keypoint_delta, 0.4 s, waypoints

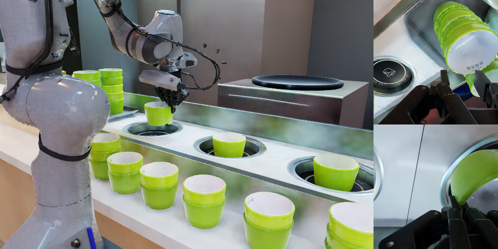R -53 243 1093, 1 93 37, -89 -16 42, 6. L -453 51 1300, 29 92 26, -25 -19 95, 40. Camera 345, 0 27 96, 100 0 0

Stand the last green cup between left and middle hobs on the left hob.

R476515568497499500508501495 L502500501500502496497500504
